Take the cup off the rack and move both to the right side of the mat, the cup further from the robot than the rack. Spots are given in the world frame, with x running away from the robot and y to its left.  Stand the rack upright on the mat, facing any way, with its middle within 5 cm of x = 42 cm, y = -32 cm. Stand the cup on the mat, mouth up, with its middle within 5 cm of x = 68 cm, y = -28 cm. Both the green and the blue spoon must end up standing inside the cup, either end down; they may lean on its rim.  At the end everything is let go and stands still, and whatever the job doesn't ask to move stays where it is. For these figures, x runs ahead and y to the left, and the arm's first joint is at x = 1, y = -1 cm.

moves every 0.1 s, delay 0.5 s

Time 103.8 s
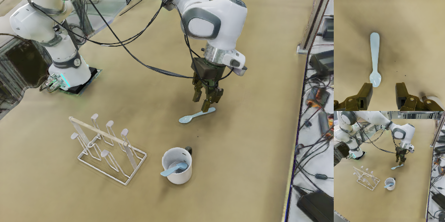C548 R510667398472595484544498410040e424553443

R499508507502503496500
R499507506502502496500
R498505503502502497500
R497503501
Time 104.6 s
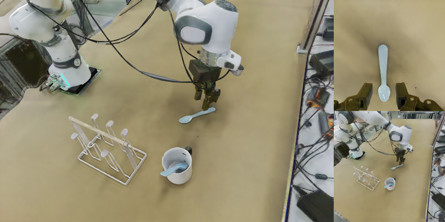C548 R511671404480598491540500408040e421551442

R498502499
R498502499
R499501499
hold
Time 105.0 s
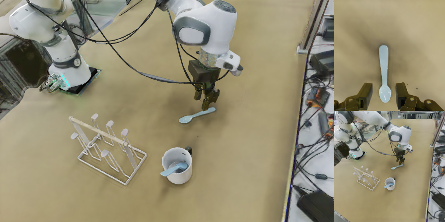C548 R511671404480598492539501408040e421550442

hold
hold
R499501499
R498501499
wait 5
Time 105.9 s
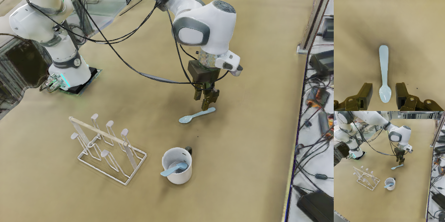C548 R511671404481598492539500408040e421550441

R500509501
R500518501
R500526501
R501529500
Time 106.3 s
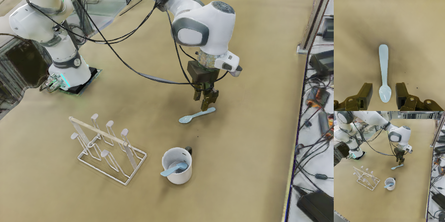C548 R510671403481598492538500408040e421550441

R502529497
R503527495
R504523494
R504519494
R505517494
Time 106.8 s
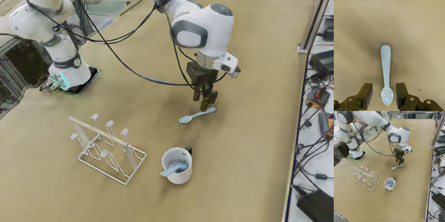C548 R509675405481598493538501408040e421551441

R505514493497498501500
R505514493497498501500
R505515492497498501500
R505514492497498501500
